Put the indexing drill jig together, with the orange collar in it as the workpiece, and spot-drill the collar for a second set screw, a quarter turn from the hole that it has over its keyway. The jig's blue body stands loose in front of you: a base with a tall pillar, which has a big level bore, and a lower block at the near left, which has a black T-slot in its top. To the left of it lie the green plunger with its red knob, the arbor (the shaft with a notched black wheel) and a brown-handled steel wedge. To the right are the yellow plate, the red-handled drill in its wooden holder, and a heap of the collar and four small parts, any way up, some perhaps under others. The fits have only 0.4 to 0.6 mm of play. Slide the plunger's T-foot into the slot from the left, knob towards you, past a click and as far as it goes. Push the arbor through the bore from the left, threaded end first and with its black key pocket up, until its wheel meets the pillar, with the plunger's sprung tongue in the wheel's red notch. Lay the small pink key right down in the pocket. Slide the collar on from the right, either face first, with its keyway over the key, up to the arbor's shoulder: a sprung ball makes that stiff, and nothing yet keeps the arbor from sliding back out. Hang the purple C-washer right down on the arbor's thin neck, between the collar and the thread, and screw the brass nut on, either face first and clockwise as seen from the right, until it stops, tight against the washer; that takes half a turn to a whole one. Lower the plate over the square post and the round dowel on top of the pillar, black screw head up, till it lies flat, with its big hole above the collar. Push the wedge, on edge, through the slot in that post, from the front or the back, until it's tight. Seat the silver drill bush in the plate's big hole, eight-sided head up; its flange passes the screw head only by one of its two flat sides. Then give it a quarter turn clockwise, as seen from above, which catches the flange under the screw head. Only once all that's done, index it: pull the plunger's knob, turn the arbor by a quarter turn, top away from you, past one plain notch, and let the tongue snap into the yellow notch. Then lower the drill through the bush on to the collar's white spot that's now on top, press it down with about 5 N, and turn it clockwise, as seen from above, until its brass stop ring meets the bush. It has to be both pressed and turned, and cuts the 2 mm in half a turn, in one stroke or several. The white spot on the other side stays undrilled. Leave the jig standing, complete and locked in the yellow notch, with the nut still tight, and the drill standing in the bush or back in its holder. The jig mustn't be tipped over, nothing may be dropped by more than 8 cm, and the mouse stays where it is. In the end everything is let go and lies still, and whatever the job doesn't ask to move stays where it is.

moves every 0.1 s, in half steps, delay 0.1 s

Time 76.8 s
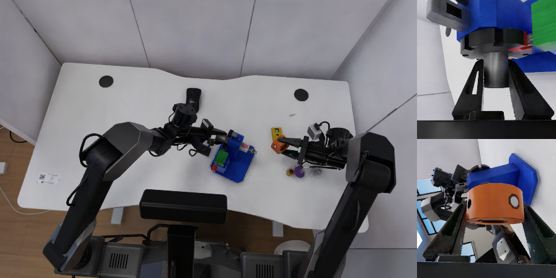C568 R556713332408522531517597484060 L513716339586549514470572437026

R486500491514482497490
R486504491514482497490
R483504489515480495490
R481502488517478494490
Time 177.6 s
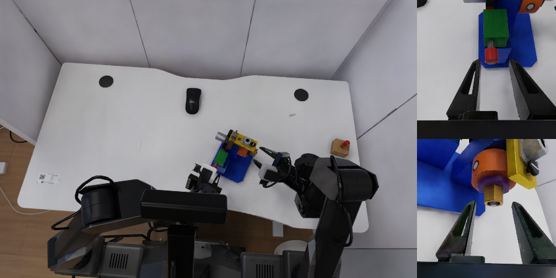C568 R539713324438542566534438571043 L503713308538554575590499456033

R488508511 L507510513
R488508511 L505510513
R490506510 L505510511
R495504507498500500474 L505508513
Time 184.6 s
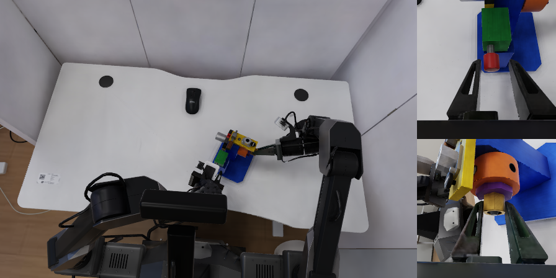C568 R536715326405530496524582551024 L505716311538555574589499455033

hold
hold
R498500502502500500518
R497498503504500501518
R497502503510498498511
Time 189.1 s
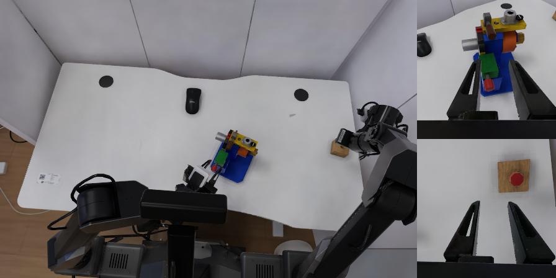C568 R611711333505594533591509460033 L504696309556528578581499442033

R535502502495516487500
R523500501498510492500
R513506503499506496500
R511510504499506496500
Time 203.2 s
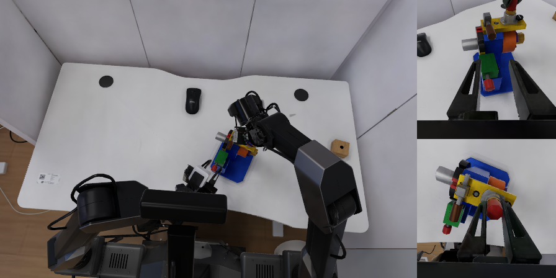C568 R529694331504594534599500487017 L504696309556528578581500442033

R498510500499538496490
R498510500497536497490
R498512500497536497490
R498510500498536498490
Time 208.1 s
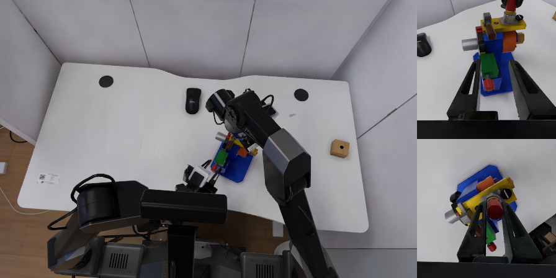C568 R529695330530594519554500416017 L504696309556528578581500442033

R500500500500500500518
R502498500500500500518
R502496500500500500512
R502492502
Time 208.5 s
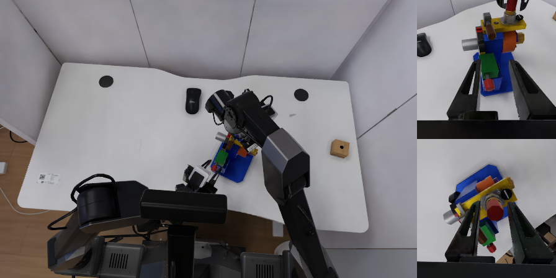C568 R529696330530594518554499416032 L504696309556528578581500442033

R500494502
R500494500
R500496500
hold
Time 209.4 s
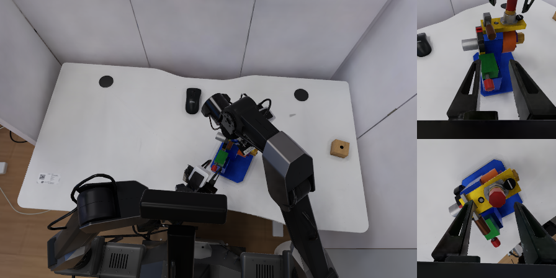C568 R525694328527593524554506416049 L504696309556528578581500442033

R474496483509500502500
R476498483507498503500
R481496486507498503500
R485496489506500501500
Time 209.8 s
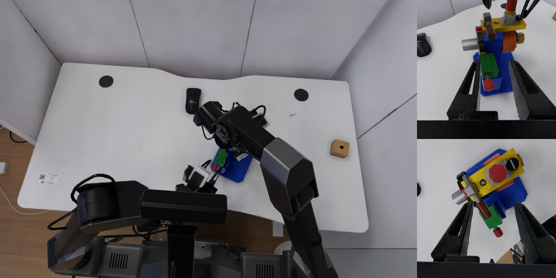C568 R520693325525592529553512416049 L504696309556528578581500442033

R485498489504500501500
R483500489504498501500
R486498491504498501500
R488498490504500501500
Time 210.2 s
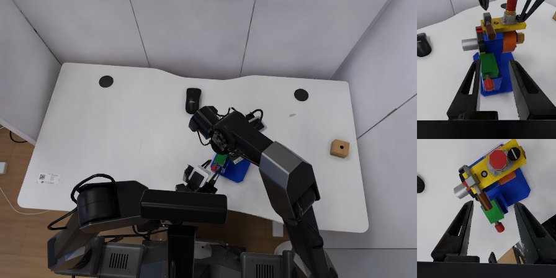C568 R518692323524592532553515417049 L504696309556528578581500442033

R493500495
R495500497
hold
hold
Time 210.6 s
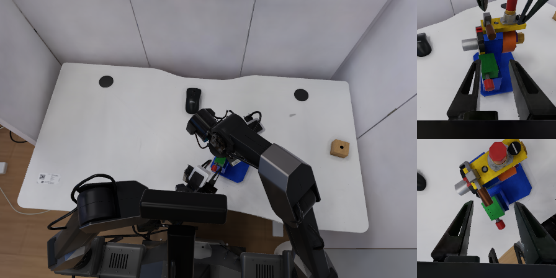C568 R517692323523591533553517417049 L504696309556528578581500442033

hold
hold
hold
hold
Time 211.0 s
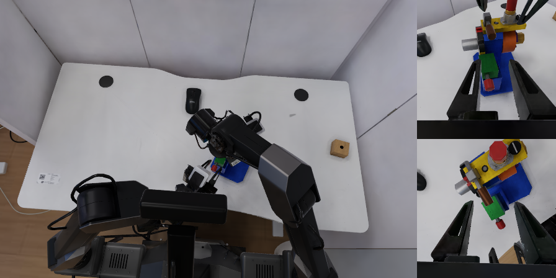C568 R517692323523591534553517417049 L504696309556528578581500442033

hold
hold
hold
hold
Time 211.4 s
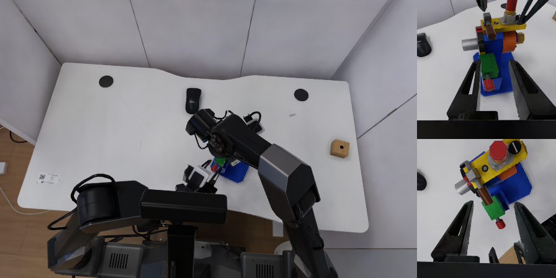C568 R517692323524591534553517417049 L504696309556528578581500442033

hold
hold
hold
hold
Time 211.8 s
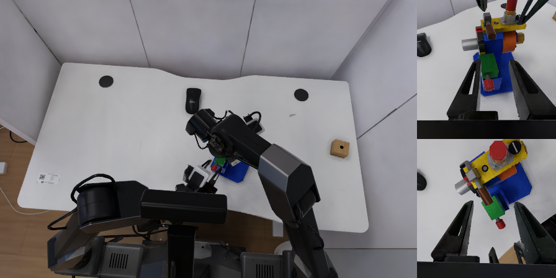C568 R517692323524591534553517417049 L504696309556528578581500442033

done
